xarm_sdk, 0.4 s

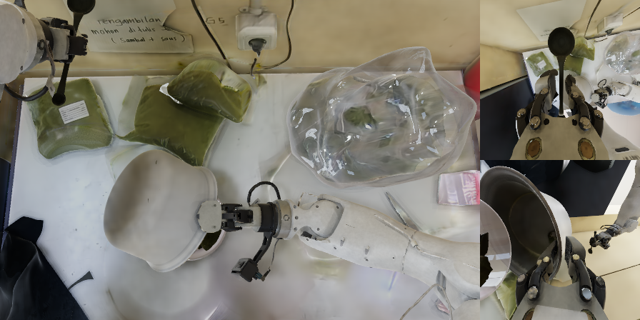R 354 86 189, -1 96 28, -8 -28 96, 15. L 574 248 471, 47 -11 -88, -18 -98 2, 15. Camera 223 13 1090, 26 -1 -97, -3 -100 0
right.set_servo_cartesian([353.7, 85.7, 188.7, 73.6, 4.5, 179.2])
right.set_gripper_position(103)
left.set_servo_cartesian([573.5, 248.3, 470.5, 178.7, -28.9, -10.0])
left.set_gripper_position(103)

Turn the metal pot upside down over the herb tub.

right.set_servo_cartesian([341.8, 53.9, 159.3, 81.0, 2.0, 172.9])
right.set_gripper_position(281)
left.set_servo_cartesian([573.5, 248.2, 470.5, 178.7, -28.9, -9.9])
left.set_gripper_position(0)
